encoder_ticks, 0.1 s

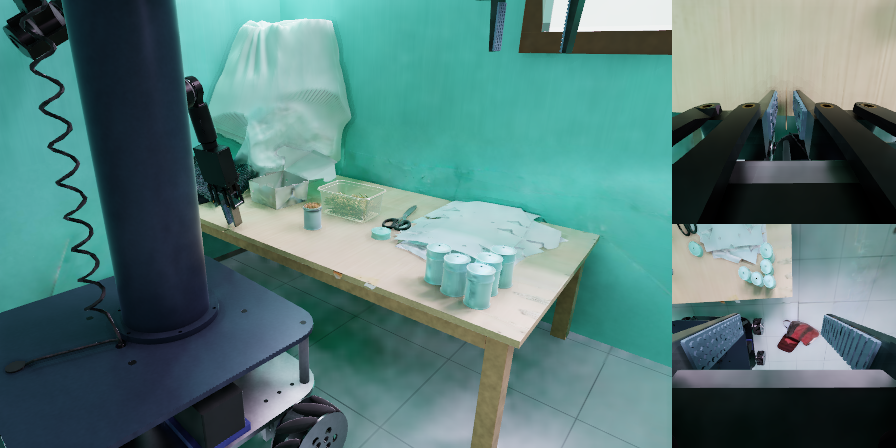R joints 14 -8 -114 94 102 16, 316 -492 444, 3 2 -100, 2 -100 -1, 84. L joints 61 56 -93 -17 61 -87, 305 226 24, 25 3 -97, 11 -99 0, 18. Camera -319 -758 452, 67 65 -36, 70 -72 0
2209,1953,747,3121,3205,2231,84,2741,2684,992,1859,2747,1056,18

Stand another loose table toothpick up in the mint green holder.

2209,1953,747,3121,3205,2231,84,2866,2672,979,2139,2747,927,26
